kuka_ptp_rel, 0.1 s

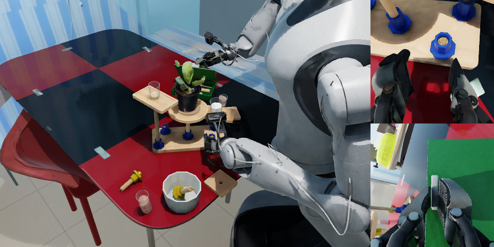R joints -56 9 -1 -90 41 -49 -23, 343 -544 148, 95 17 -28, -13 -60 -79, 9. L joints 96 -78 -55 -108 95 -34 -24, 263 -81 69, 32 -80 -51, -94 -33 -7, 45. Camera 308 780 851, 5 -77 -63, -100 -7 0

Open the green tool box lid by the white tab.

R: PTP_REL {A1 18.70, A2 0.16, A3 -16.02, A4 3.22, A5 9.96, A6 -0.98, A7 12.84}
R: GRIP(0.0)
L: PTP_REL {A1 -0.65, A2 -0.19, A3 0.54, A4 0.82, A5 0.03, A6 -0.74, A7 0.22}
L: GRIP(44.6)
